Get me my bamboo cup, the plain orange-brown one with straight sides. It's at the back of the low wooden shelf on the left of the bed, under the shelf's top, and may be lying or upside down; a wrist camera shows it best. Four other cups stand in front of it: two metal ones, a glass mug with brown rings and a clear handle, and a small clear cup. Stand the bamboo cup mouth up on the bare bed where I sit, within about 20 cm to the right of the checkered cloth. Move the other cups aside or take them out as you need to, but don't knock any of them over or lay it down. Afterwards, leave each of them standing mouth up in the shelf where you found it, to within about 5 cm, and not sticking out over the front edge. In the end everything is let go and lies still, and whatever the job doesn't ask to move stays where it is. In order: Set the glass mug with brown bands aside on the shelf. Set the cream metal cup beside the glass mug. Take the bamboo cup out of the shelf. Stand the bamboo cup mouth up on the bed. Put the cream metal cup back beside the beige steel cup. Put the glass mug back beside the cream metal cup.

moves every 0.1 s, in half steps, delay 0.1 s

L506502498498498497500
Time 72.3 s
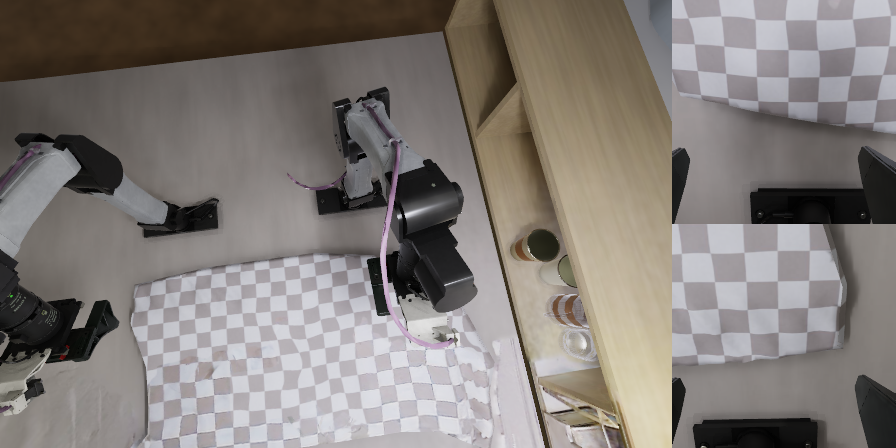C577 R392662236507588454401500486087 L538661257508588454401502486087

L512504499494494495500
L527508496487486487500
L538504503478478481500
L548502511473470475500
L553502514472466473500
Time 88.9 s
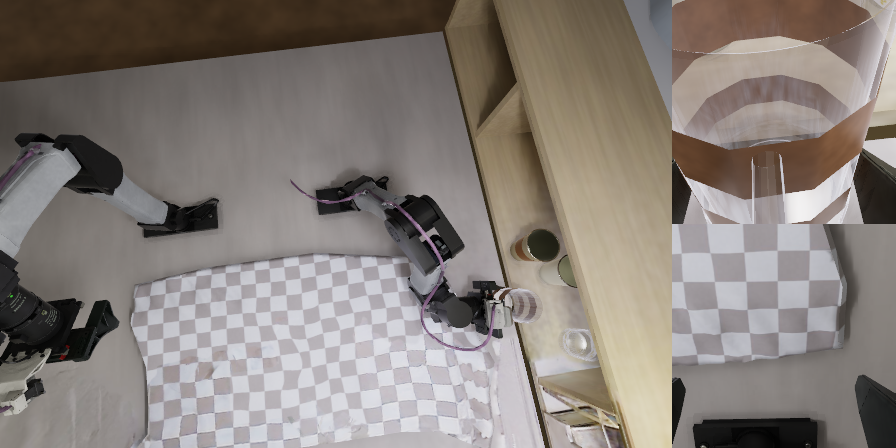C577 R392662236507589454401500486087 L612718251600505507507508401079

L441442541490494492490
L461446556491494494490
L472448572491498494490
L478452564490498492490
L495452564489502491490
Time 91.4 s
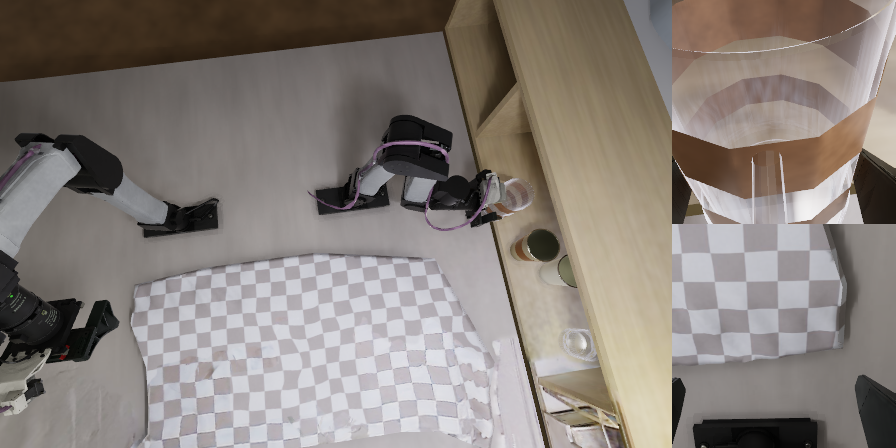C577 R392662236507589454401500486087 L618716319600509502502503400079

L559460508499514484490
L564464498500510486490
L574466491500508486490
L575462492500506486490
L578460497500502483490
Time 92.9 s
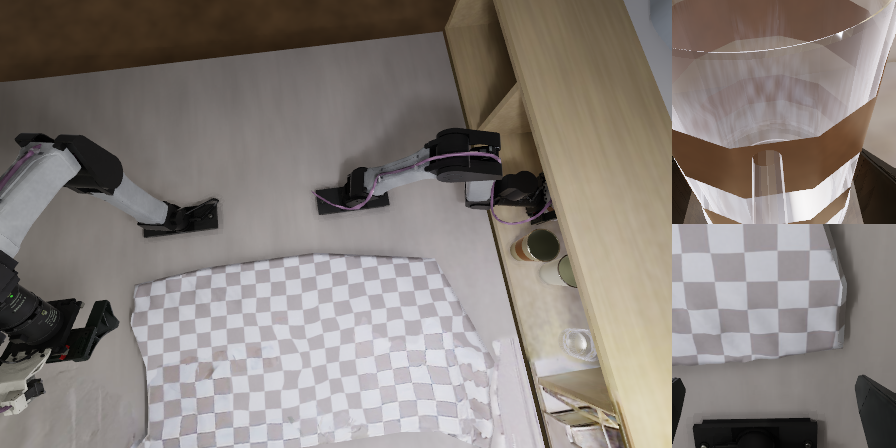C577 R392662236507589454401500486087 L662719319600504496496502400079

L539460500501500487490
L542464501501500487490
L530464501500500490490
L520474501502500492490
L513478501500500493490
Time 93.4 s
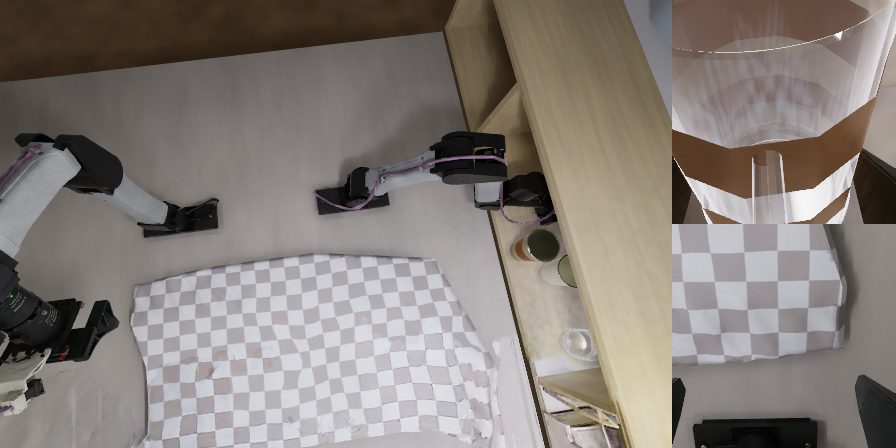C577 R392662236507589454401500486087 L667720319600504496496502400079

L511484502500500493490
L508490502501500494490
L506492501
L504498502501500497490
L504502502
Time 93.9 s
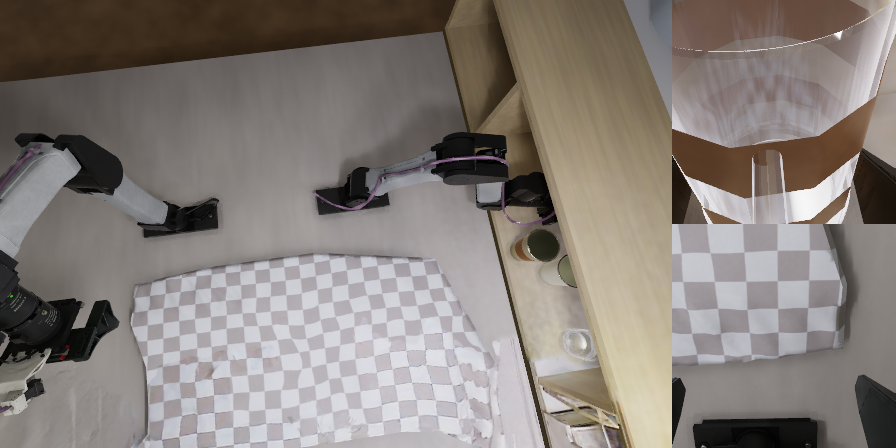C577 R392662236507589454401500486087 L669720319600503496496502400079

hold
hold
hold
hold
hold
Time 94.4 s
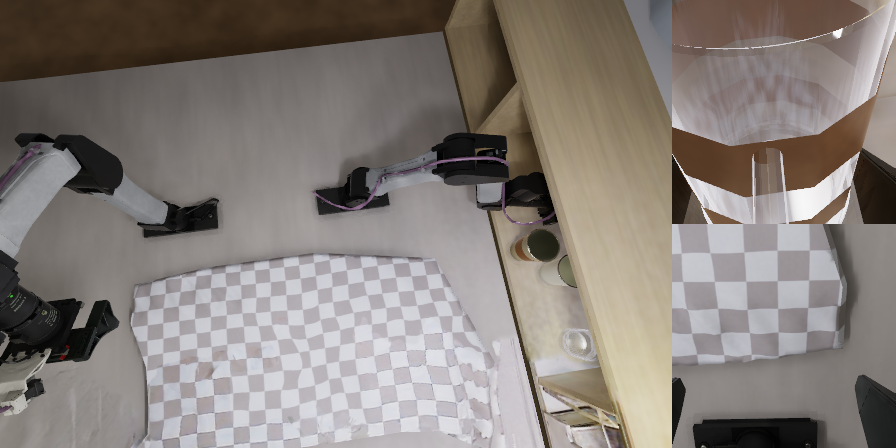C577 R392662236507589454401500486087 L669720319600502496496502400079

hold
hold
L498502501501498502514
L498502501501498502509
L498502501501498502508
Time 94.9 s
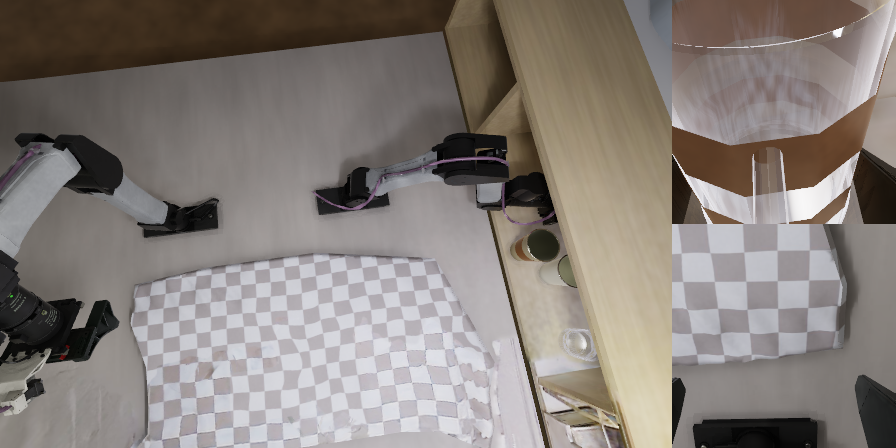C577 R392662236507589454401500486087 L669720319600502496496502400086

hold
L498496501
L500496500
L487486499
L474476501
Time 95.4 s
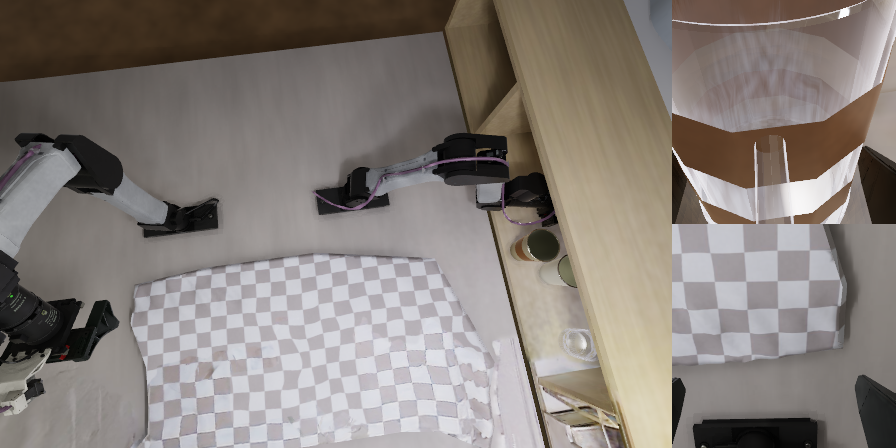C577 R392662236507589454401500486087 L669721319600503496496502400087

L445472501
L423456501
L425438503499500491500
L423436501499500491500
L418448500500500493500
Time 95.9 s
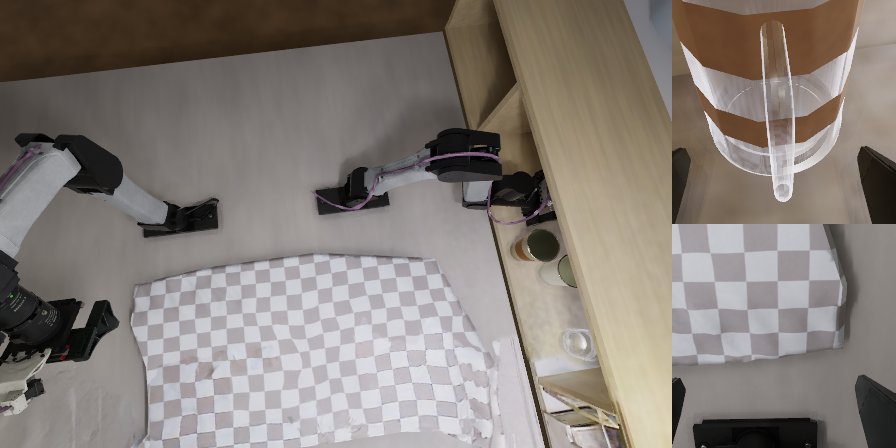C577 R392662236507589454401500486087 L656721319600506496496502400087

L411458501
L433464502
L433464502
L423464501499500496500
L411462501
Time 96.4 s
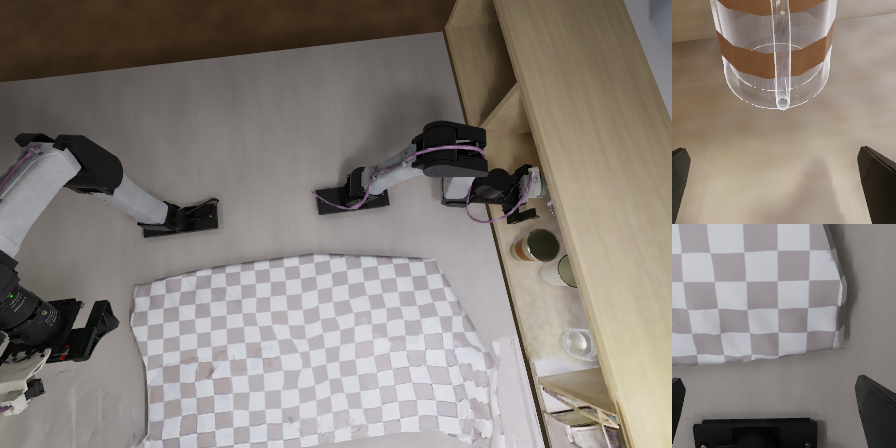C577 R392662236507589454401500486087 L638718320600507496496502400087

L434462499
L434466499
L423472497499498496500
L410470496
L414468481499494496500
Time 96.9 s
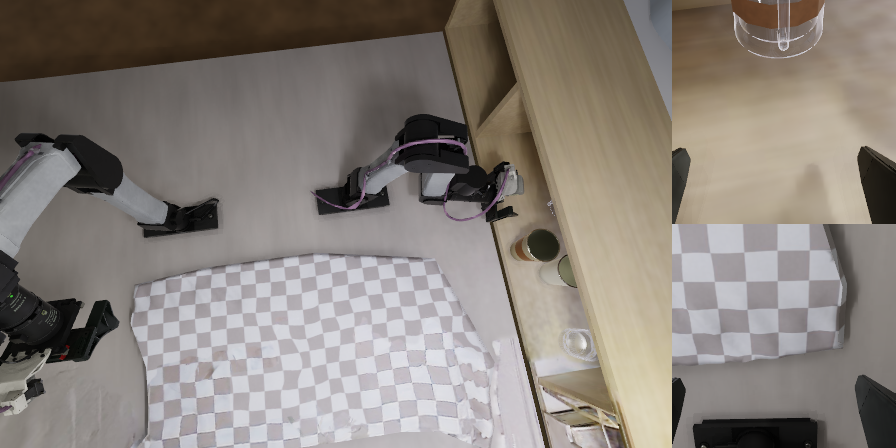C577 R392662236507589454401500486087 L625716321600507497497502400087

L420474460499492496500
L444478464499492496500
L463484460499484496500
L477488448498478494500
L479490444498478494500
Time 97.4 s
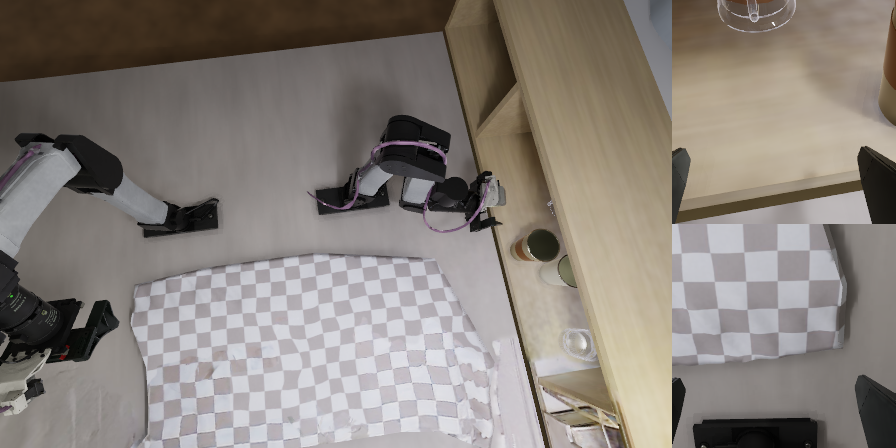C577 R392662236507589454401500486087 L614714308600506499499504400087

L491496451499472496496
L501496448498468497500
L508494437497468495500
L503496462498472497500
L501500463498472497500
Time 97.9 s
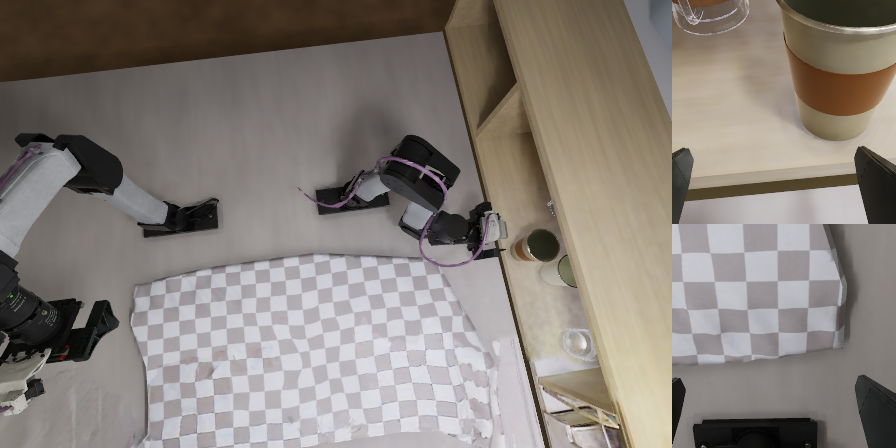C577 R392662236507589454401500486087 L615714294599504509509505401083

L502502453498472497500
L503504430498474497500
L497502453499476498500
L497500456499476498495
L498500448499474498495
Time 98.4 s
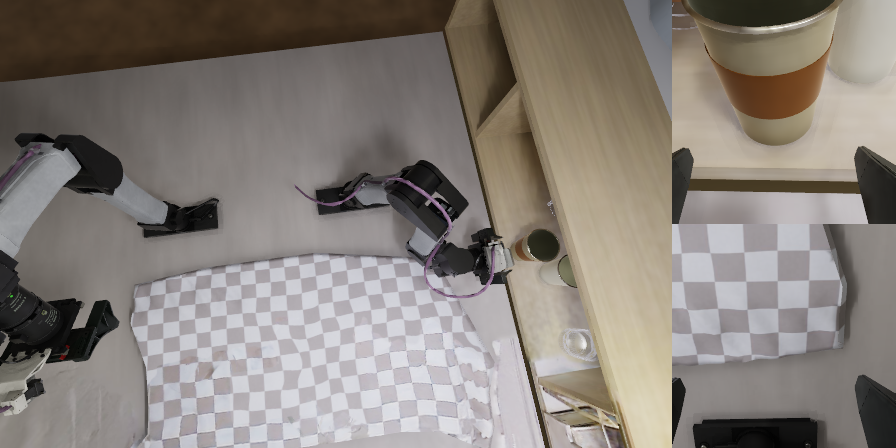C577 R392662236507589454401500486087 L617715282597503522522505403081

L501502427499476498500
L495502447499480498500
L503502452499478498500
L513506448499474498500
L513506445499478498500
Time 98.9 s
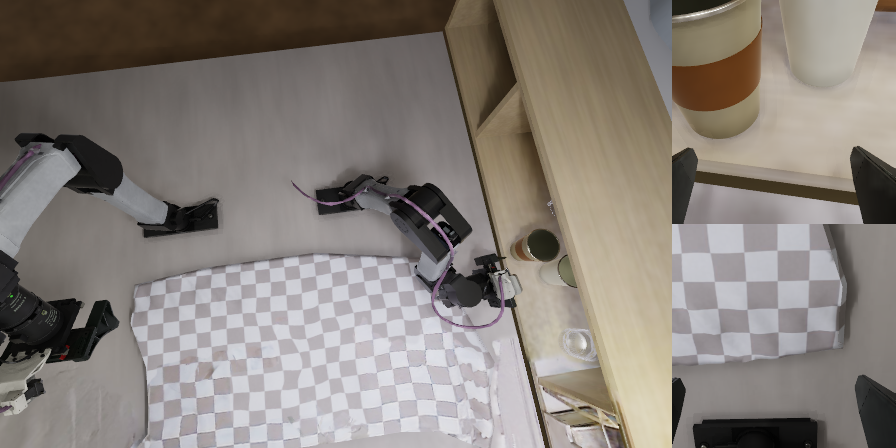C577 R392662236507589454401500486087 L622717267594501535535503406079

L526508456500476500500
L539508468503476501500
L534506479502480499500
L532508493503484501500
L531508503504486502500
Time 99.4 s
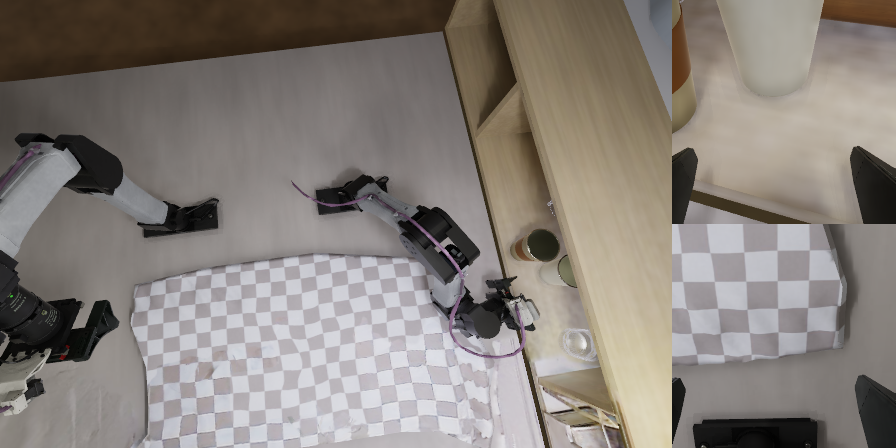C577 R392662236507589454401500486087 L629719259589501545545503411079

L536504507501488502500
L530504509501488502500
L525504505500490500500
L518504502499494498500
L516506501500494500500
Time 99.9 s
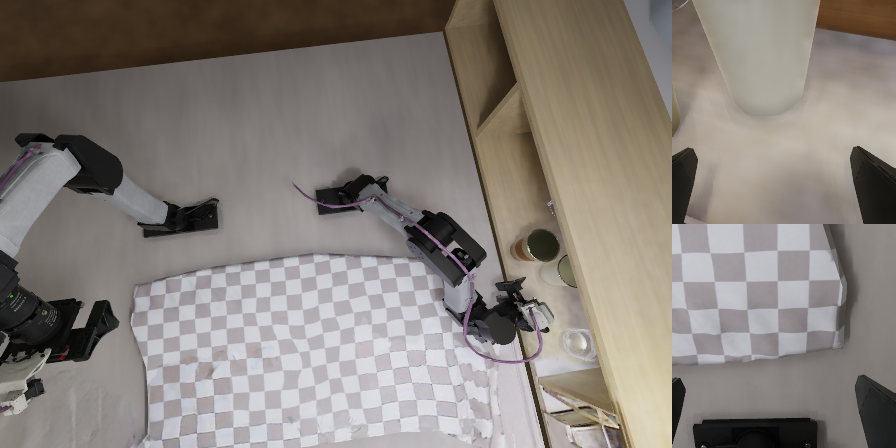C577 R392662236507589454401500486087 L635719259587501550550503413079

L515504504501494502500
L517502503501494502500
L517502503
L511504502
L504504502
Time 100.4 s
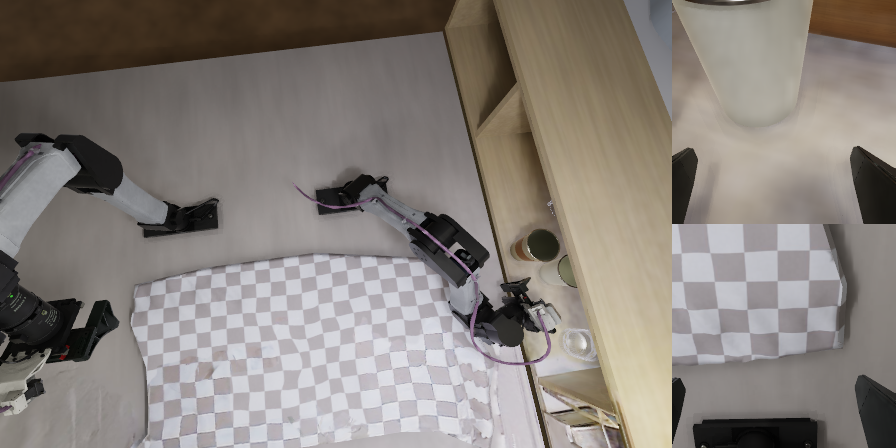C577 R392662236507589454401500486087 L638720260586501552552504414079

hold
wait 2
L505502504500496500500
L510502510499494498500
L523502523500490500495
L533502533500486500495
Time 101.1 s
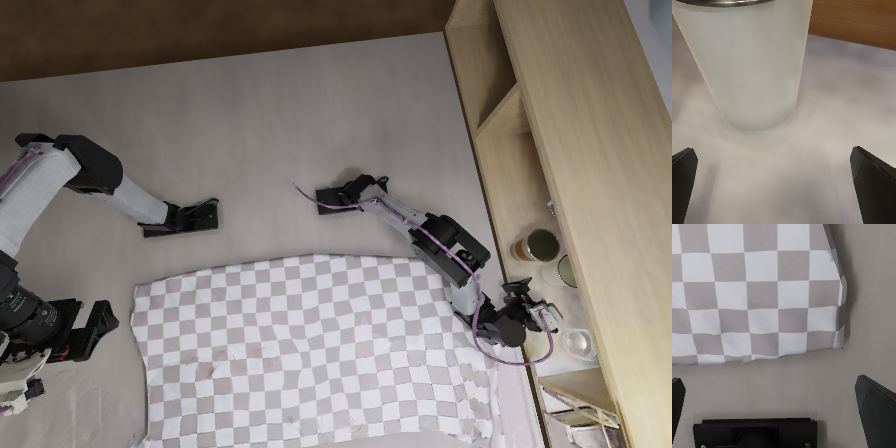C577 R392662236507589454401500486087 L641720261584501554554504416076

L540500541500484500500
L539500539500486500500
L525502526500490500500
L521502520500494500500
L519502516500496500500
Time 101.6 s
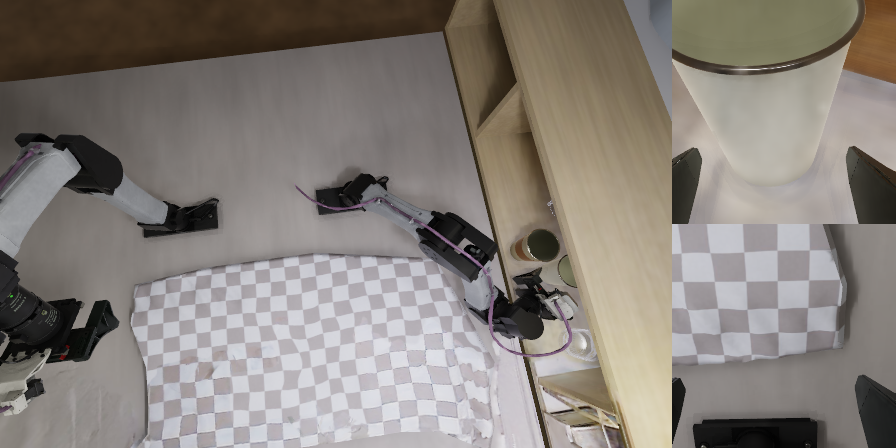C577 R392662236507589454401500486087 L647720268579501561561504421075

L519502516500496500500
L519500516
L516502513500496500500
L516502509
L516502509
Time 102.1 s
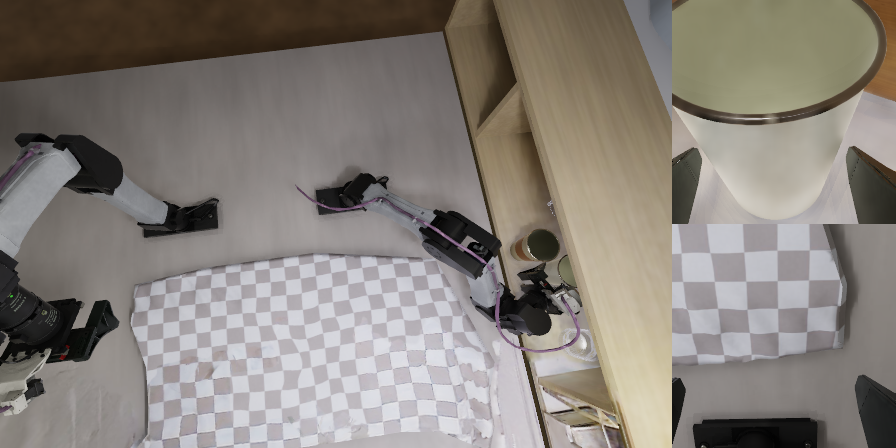C577 R392662236507589454401500486087 L650720271577501563563503423075

L512502507
L510500508
L511500505500500500500
L508502502
L507502500
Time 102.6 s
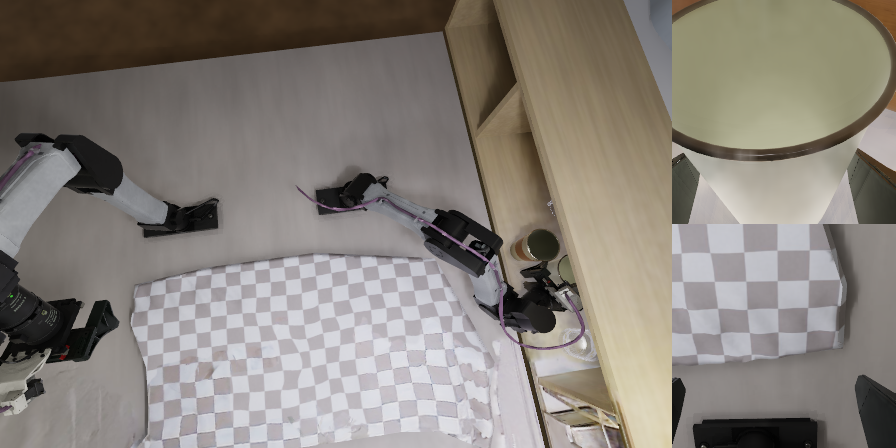C577 R392662236507589454401500486087 L652720273576501565565504424075

L503502498
L503502498
L503502498
L503502498
L503502498
L503502498
L503500498
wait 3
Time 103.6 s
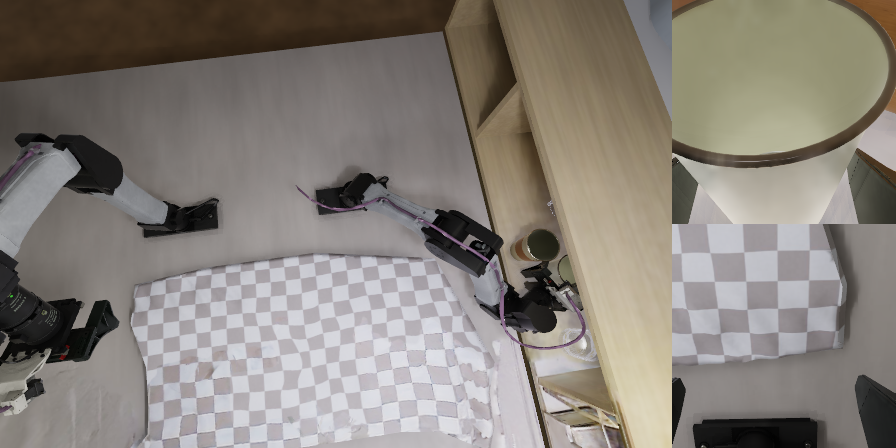C577 R392662236507589454401500486087 L652720273577501564564504424075

L502500499500500500494
L502500499500500500494
L500500500500500500487
L500500500500500500487
L500500500500500500487
L500500500500500500487
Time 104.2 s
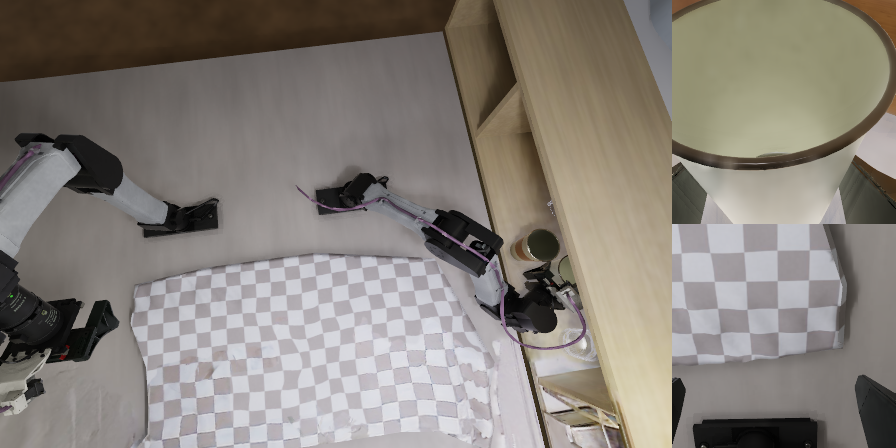C577 R392662236507589454401500486087 L653720273577501564564504423063

L500500500500500500494
L500500500500500500494
L502492496499500498494
L506484491497500495504
L503470476495504493500
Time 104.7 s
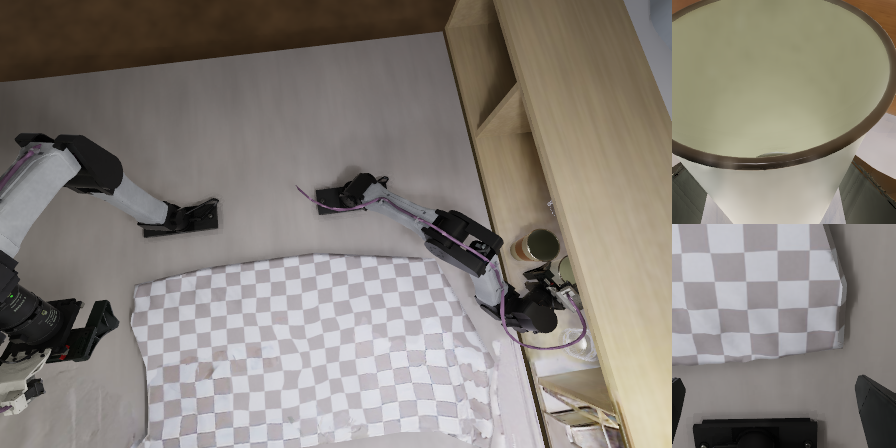C577 R392662236507589454401500486087 L653720272577501564564503423063

L494458463494510492500
L471456450498520497500
L448454438500528500500
L437448432500532500500
L426440434498532497500
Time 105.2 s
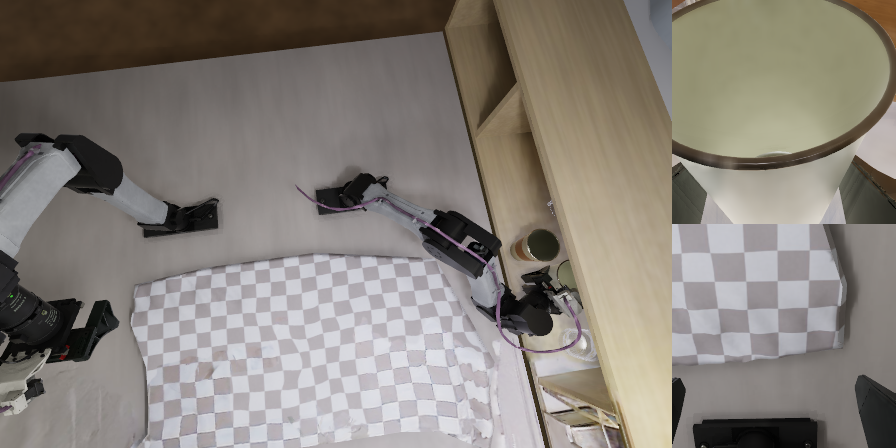C577 R392662236507589454401500486087 L648720267582502557556506418063

L419442449497530495500
L421442462495526496500
L416446473495522496500
L413446479493522493500
L407452484492520491500
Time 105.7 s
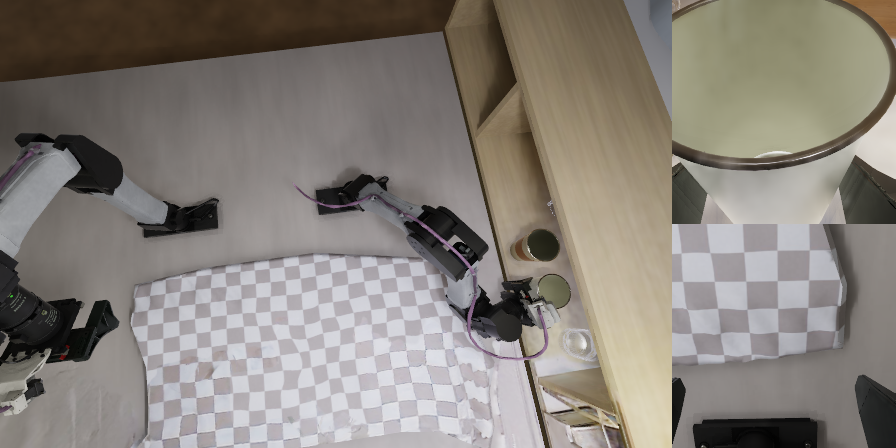C577 R392662236507589454401500486087 L631717260591502541541507409063

L406458497494520495500
L404460508495520496500
L423458511493516497500
L437458528492516496500
L442462547489516495500
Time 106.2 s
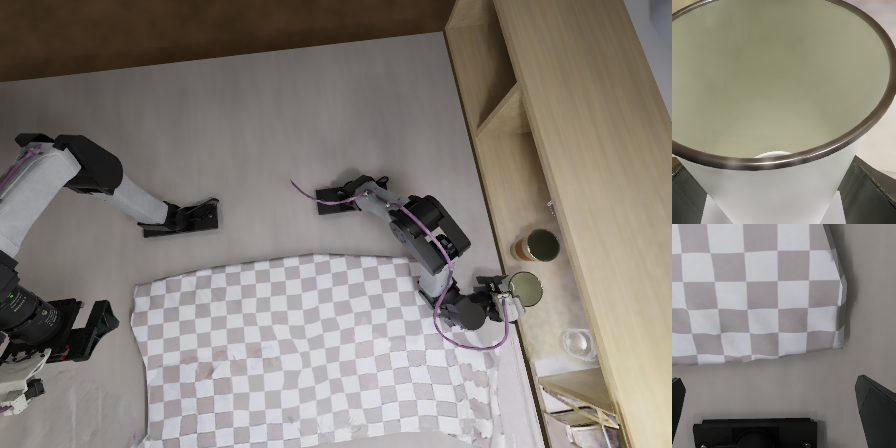C577 R392662236507589454401500486087 L616716264595503531530508405063

L451466546489514495500
L465466551489512495500
L475468563488510493500
L476470575489510495500
L481472586489510495500
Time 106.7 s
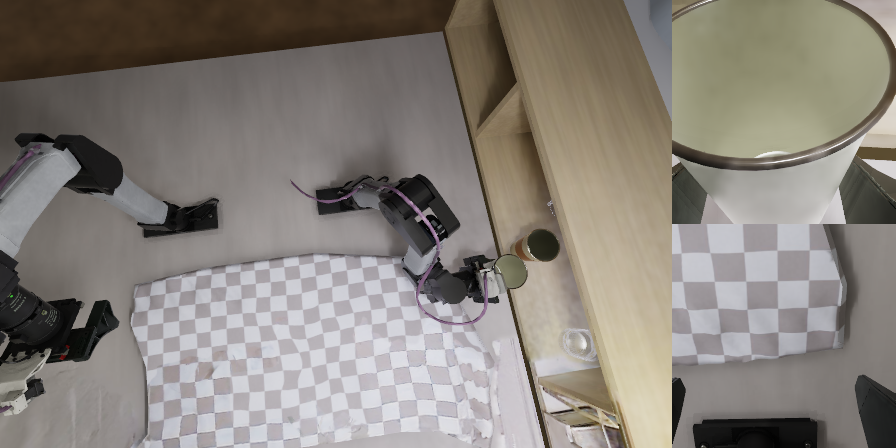C577 R392662236507589454401500486087 L610715275597504525525506403063

L482472583489510495500
L482474580489512495500
L485476549491510494500
L485476549491512494500
L483478557492512496500
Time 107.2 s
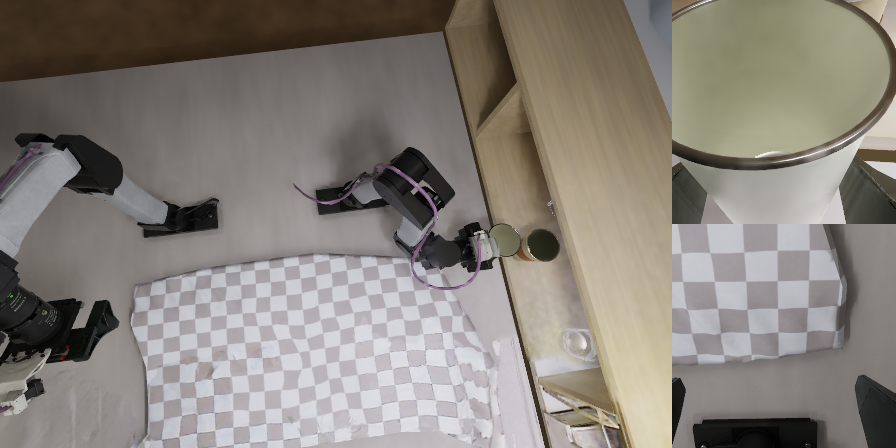C577 R392662236507589454401500486087 L608714290598505521521504402063

L483476577491512494500
L494474577490512492500
L504480573493516493500
L504482545495516493500
L522482529497520492500
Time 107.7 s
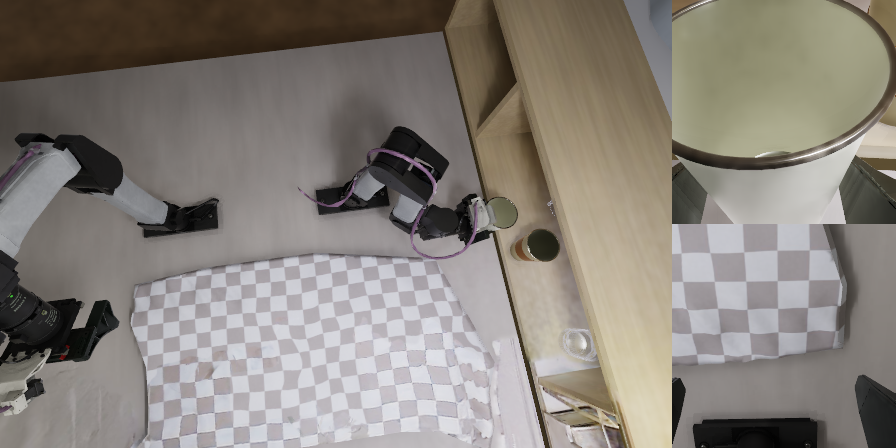C577 R392662236507589454401500486087 L609714309598506519519500402063

L541482525498520489500
L533484516499516491500
L549490501503516493500
L564484495503516491500
L567482498503514491500
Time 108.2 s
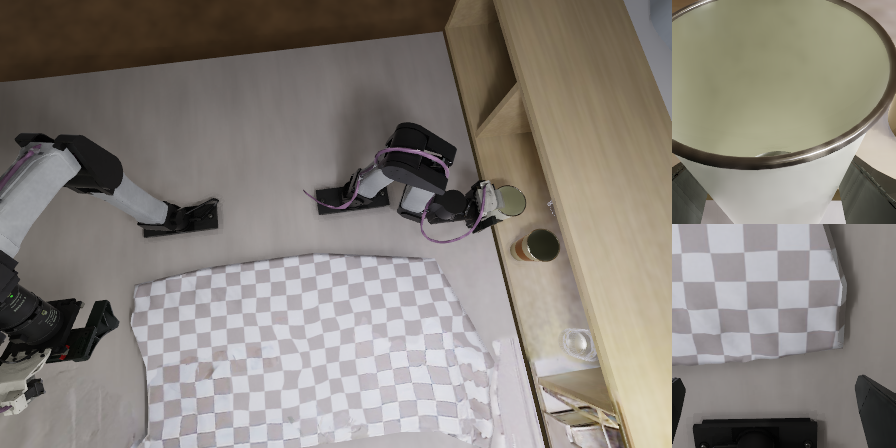C577 R392662236507589454401500486087 L618715314599505513514498401063

L566484501506514491500
L565484499508512490500
L563488500509512492500
L538488498507508493500
L529492497505508494500
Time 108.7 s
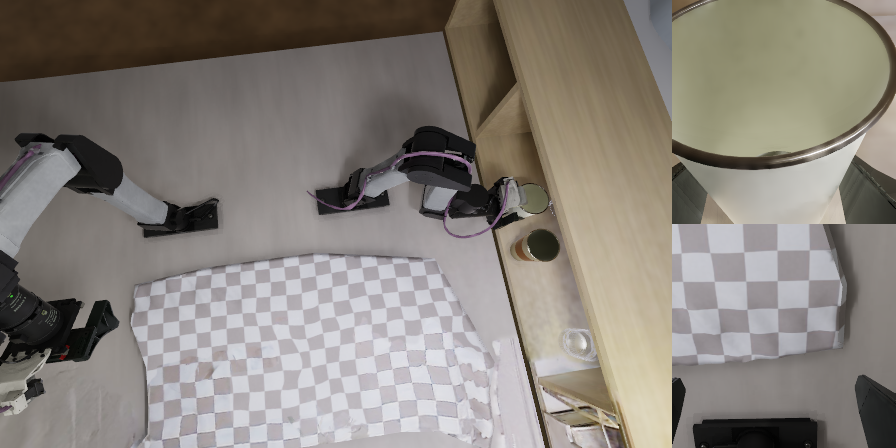C577 R392662236507589454401500486087 L632716315600501508508499400063

L526496499505506497500
L528498502505504497500
L520492501504504495500
L509496499505504497500
L503498498506502498500
